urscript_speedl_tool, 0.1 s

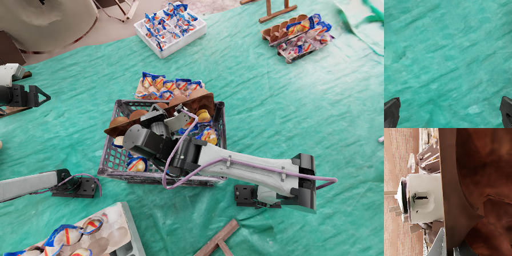R -126 451 256, -26 30 92, 21 95 -25, 3. L -567 478 320, 2 88 48, 100 -1 -4, 90. Camera 788, -2 92 38, 100 2 0

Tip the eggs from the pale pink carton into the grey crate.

speedl(in_tool([0.001, -0.084, -0.057, 0.88, 0.07, 0.40]), a=5) # right
rq_move(255) # right
speedl(in_tool([0.000, 0.000, 0.000, 0.00, 0.00, 0.00]), a=5) # left
rq_move(0) # left
